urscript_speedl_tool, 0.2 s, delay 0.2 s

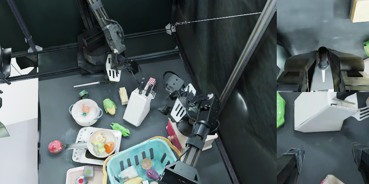R 95 850 492, -63 68 38, 53 3 84, 47. L -149 994 702, -30 95 -6, 11 -2 -99, 11. Camera 1034, 0 84 54, 100 0 0

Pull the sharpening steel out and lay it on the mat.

speedl(in_tool([0.001, 0.001, -0.001, 0.02, 0.00, -0.02]), a=5) # right
rq_move(56) # right
speedl(in_tool([0.006, 0.001, 0.024, 0.00, 0.00, 0.00]), a=5) # left
rq_move(255) # left
